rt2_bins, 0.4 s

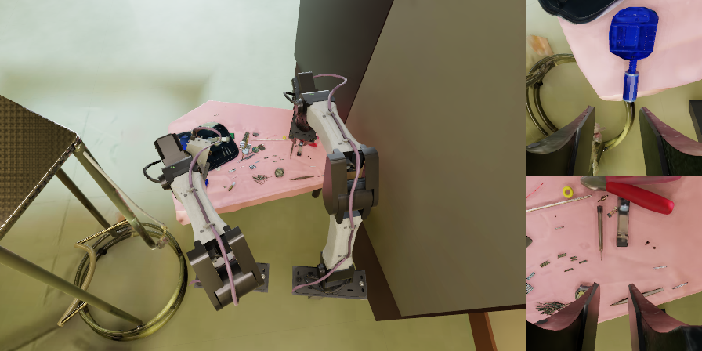R 412 -39 100, 37 -1 -93, -14 -99 -4, 25. L 220 286 104, 44 15 -89, -13 -97 -23, 40. Camera -136 42 906, 46 3 -89, 7 -100 0

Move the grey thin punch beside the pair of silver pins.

0 134 131 115 127 132 127 182 129 128 128 128 128 128 139
